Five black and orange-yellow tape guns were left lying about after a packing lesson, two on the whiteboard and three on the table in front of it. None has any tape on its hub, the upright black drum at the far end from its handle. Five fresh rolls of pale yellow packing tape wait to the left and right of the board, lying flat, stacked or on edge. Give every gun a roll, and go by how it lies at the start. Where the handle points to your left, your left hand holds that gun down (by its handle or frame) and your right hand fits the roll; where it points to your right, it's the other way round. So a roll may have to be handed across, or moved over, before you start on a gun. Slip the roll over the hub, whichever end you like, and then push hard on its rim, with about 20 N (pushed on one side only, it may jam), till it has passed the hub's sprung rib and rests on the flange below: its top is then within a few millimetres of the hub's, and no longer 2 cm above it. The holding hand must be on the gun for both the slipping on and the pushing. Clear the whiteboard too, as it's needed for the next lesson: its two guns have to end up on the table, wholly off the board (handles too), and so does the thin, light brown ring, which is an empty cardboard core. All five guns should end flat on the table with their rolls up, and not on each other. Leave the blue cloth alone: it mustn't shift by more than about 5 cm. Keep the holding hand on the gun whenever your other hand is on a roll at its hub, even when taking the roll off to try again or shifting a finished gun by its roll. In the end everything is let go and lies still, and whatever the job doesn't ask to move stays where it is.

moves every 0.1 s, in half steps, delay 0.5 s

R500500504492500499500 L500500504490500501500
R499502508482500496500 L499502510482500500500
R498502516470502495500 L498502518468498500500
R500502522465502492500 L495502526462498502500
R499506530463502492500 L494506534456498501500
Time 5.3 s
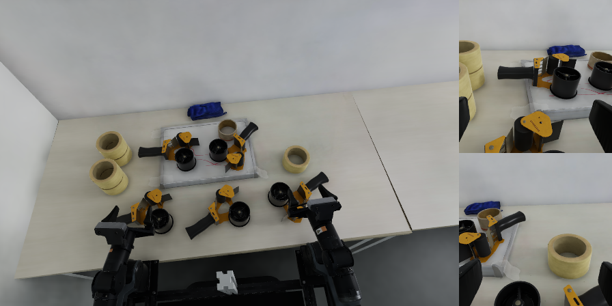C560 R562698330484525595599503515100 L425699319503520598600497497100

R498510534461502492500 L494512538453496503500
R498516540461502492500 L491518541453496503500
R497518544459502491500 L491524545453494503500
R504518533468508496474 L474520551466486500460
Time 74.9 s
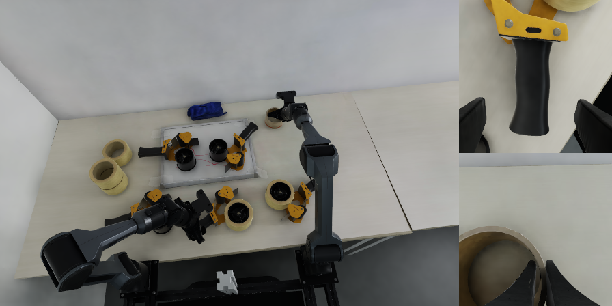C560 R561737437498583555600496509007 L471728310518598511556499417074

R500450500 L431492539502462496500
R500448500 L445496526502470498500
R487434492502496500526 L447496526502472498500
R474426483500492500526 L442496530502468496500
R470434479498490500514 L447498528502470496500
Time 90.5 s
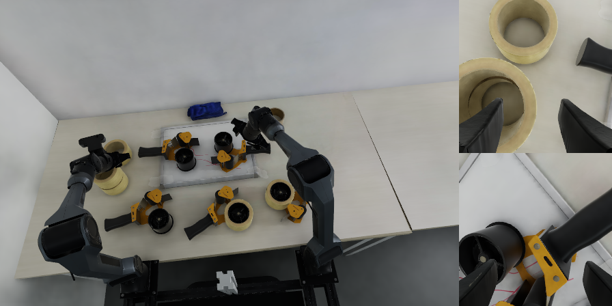C560 R517719390482596520576526441073 L392714364486587547595498532046

R500504496476534534500
R501506494476536534500
R501506492476536534500
R500504496476536534500
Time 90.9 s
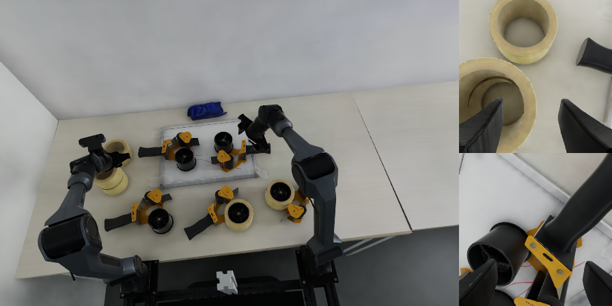C560 R517718391468594514557530424073 L392714364486587547595498532046

R502502500478536534500
R502500502481532528500
R500502502483528524500
R498502504490518515500
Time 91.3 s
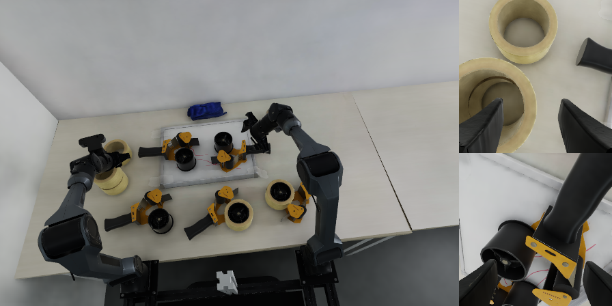C560 R518719390454588509537528411073 L392714364486587547595498532046

R498502504495510509500
R500500504500506504500
hold
hold
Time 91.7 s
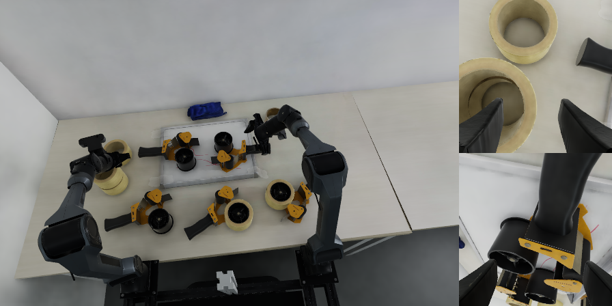C560 R519719390443582508517522404073 L392714364486587547595498532046

hold
hold
hold
hold
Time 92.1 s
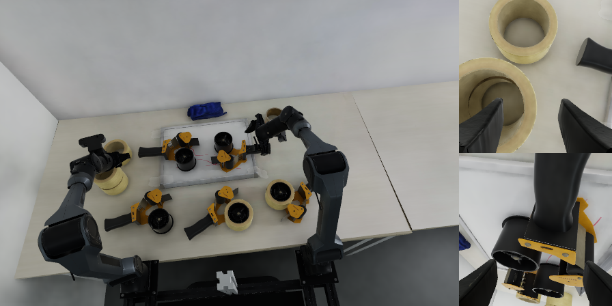C560 R519720390441580509513520403073 L392714364486587547595498532046

R506516501
R512536501
R518550502
R520560502
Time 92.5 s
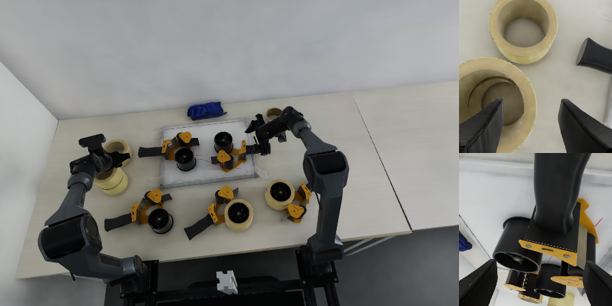C560 R519720390440580510512520403073 L392714364486587547595498532046

R512544501
R506524501
R500530500 L500522502
R498546498 L498546502
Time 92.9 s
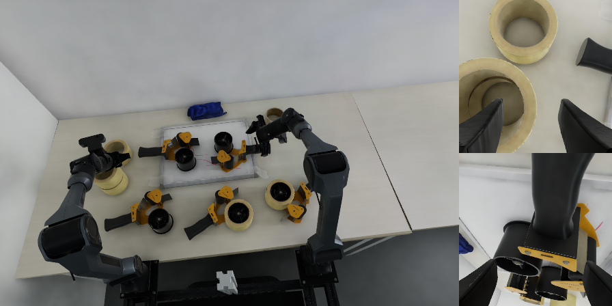C560 R520723390440579510510521403073 L392714364486587547595498532046

R498562498 L498564502
R500568498 L498570498
R498548500 L500548498
R498528500 L500526498
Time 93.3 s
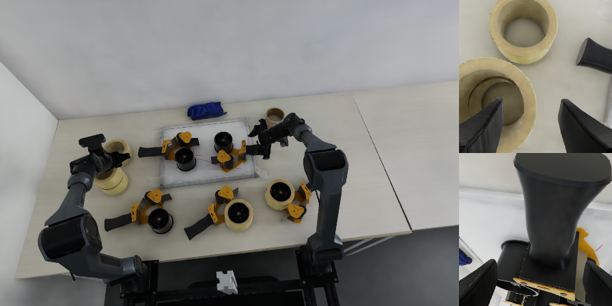C560 R522729391440579511510521403073 L392714364485587547595498532046

R498512498 L500510500
R496506498 L500504498
R498506496498498500460 L500504498500500500460
R498506496498498500460 L500504496500500500460
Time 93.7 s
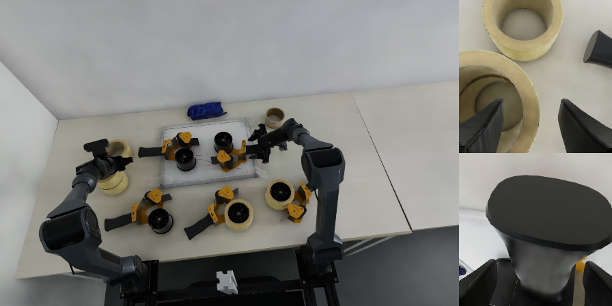C560 R522738391440579511509521403073 L392724364486587547595498532046

R498506496498498500460 L500504496500500500470
R498504498500500500460 L502506496500500500484
R498504498500500500460 L502504496500500502484
R498504498500500500460 L502504496498500502484
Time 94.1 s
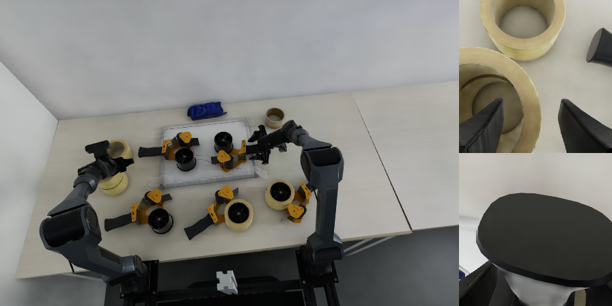C560 R522739391440579512510521403060 L392725365486587548595498532030

R498502498 L500490496
R498498498 L500476496
L500462498
L500450500
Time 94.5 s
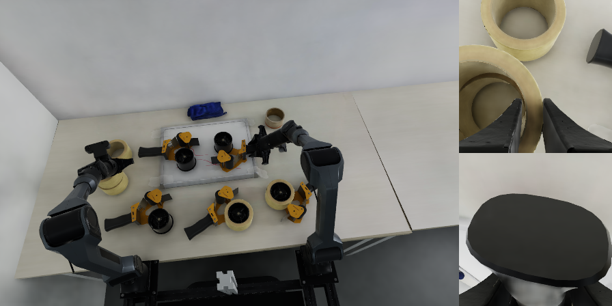C560 R522739391440579511510521403046 L391725365485586548594498533017

L499442506
L497442512508500503490
L494442515510500503490
L494446513509502505490
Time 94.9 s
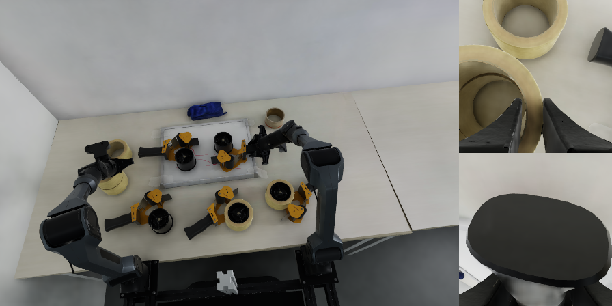C560 R522739391440579511510521403046 L392724363486588546594498533017

L494448513509500505490
L494448513509500505490
L494446513508500503490
L494448513508500503490
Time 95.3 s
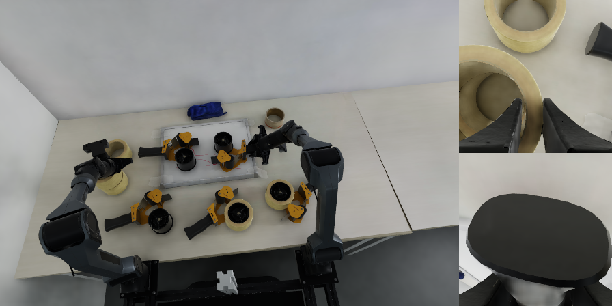C560 R522739391440579511509521403046 L392721362487589544594498533017

L494454513509500505490
L494460513509500505490
L494462513509500505490
L494464513509500505490
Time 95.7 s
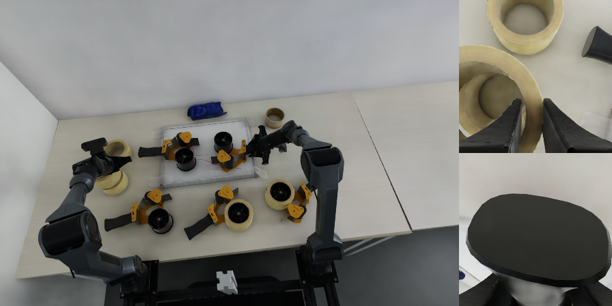C560 R522739391440579512509521403046 L392718362487589544594498533017

L494464513509500505490
L494464513509500505490
L497470512508502503490
L499482508
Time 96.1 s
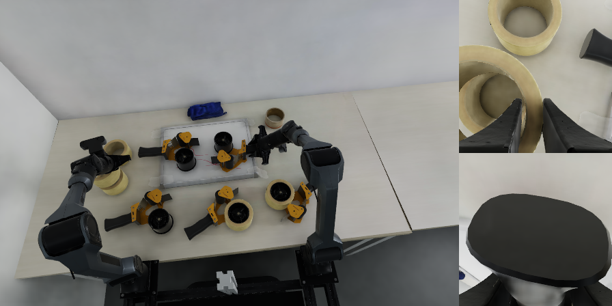C560 R522739391440579512509521403046 L392717362487589544594498534017

L502492502
hold
hold
hold
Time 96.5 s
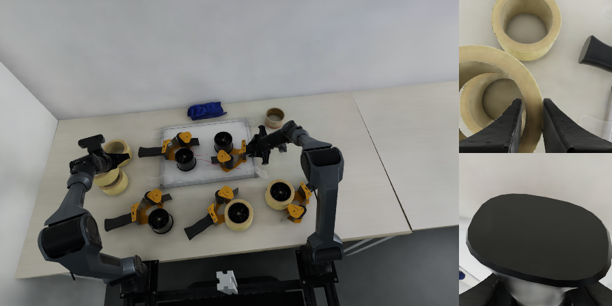C560 R522739391440579512509521403046 L391713364485587547594498534017

L505500507
L519496524500506500490
L541490551500514500490
L568490578498524500490
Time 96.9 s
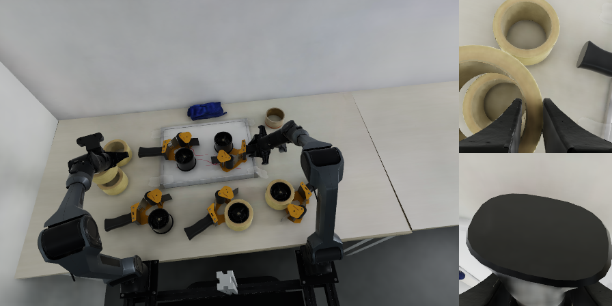C560 R522739391440579512509521403046 L391712364485587547594498533017

L596494595498530500490
L625496607496536500490
L655498610496542500490
L683500605496546500490
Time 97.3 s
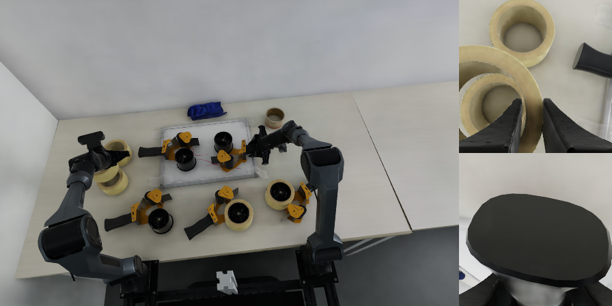C560 R522739391440579512509521403046 L394710368487586549596498529017

L707504592496548500490
L725510574496548502490
L736516551496548502490
L737520525496546502490
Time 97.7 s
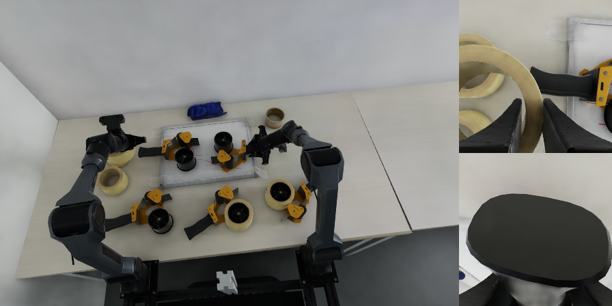C560 R522739391440579512509521403046 L413707386497586551600498509017

L729524502496544502490
L711526483498540502490
L686526471498536504490
L655524465498530504490
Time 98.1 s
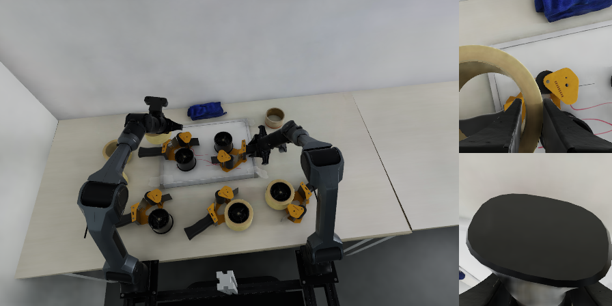C560 R522739391440579512509521403046 L451707400513586549598498479017

L614522467498520504490
L569518478498512502490
L529512491
L504508502
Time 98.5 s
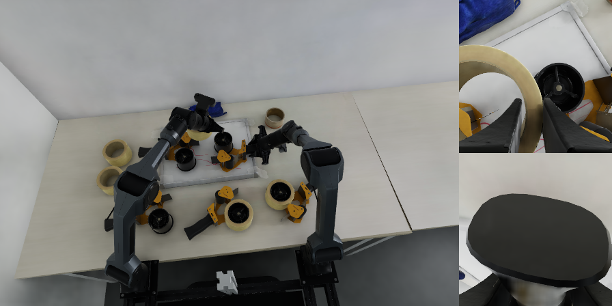C560 R522739391440579512509521403046 L489710398525587543589498454017

L493506507
L493506505
L491506505
L491506505
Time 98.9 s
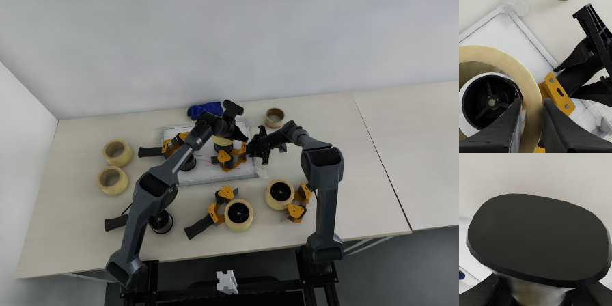C560 R522739391440579512509521403046 L506712393529587539583498444017

L493506505
L494506503
L496504504
hold
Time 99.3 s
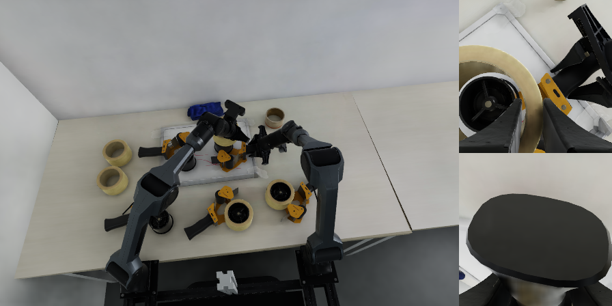C560 R522739391440579512509521403046 L506712393529587540583498444017

hold
hold
hold
L496508500
L490518499
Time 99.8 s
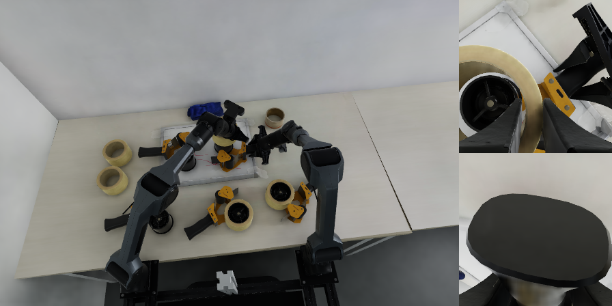C560 R522739391440579512509521403046 L505713393528587540583498445017

L484526498
L484522500
L490504503
L500490502506502497490
L504494500506502497490
L506504499
L506514501
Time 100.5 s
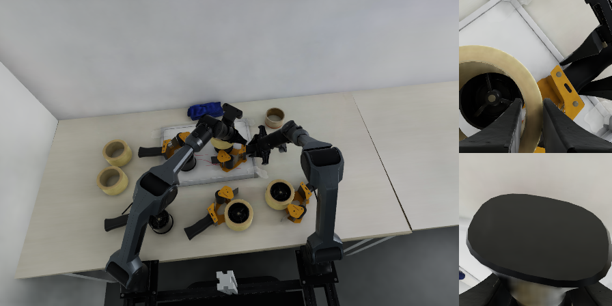C560 R522739391440579512509521403046 L502719393526589538584498446017

L506522501
L506528501
L508530503
L509534505500502498506
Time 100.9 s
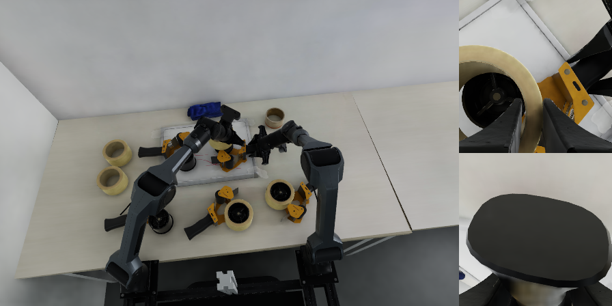C560 R522739391440579512509521403046 L501720393527588540584498446017

L510550503
L508566501
L506580497496502504500
L502558498
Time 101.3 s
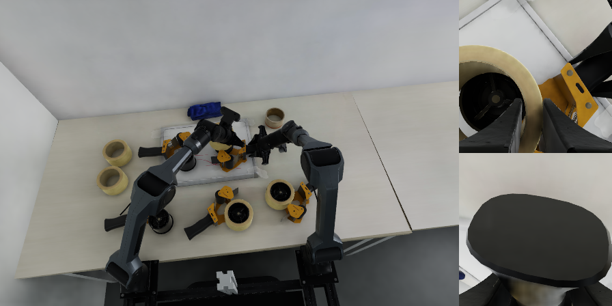C560 R522739391440579512509521403046 L501722394527587541584499446017

L500528498
L500520498498502500520
L502518498498502500520
L500520496498502502510
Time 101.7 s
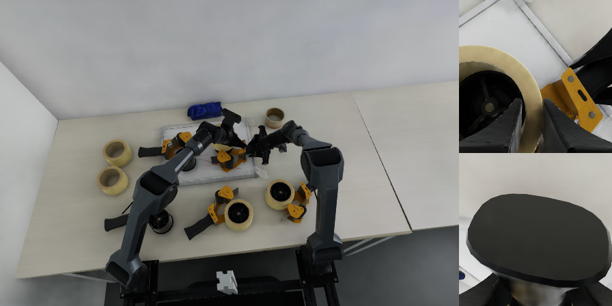C560 R522739391440579512509521403046 L503729395528587541584498446017

L501522494
L501518494
L499516494
L494490497498500500524
